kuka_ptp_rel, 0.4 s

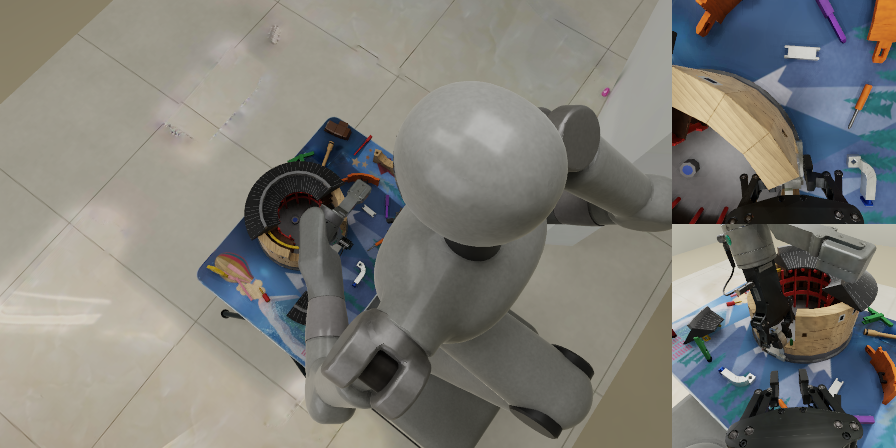R joints -49 22 -12 -87 1 -36 17, 161 -120 123, 71 62 -34, 66 -76 0, 22. L joints -9 10 55 -83 43 47 -58, 262 -25 55, 2 -24 -97, -100 -8 0, 27. Camera 14 285 1431, 19 -23 -95, -78 -63 0

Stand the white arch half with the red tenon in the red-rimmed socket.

R: PTP_REL {A1 -1.59, A2 3.44, A3 2.13, A4 -1.07, A5 4.31, A6 -0.92, A7 2.12}
L: PTP_REL {A1 -0.60, A2 1.16, A3 0.71, A4 -3.75, A5 0.77, A6 2.66, A7 -2.66}
L: GRIP(26.9)
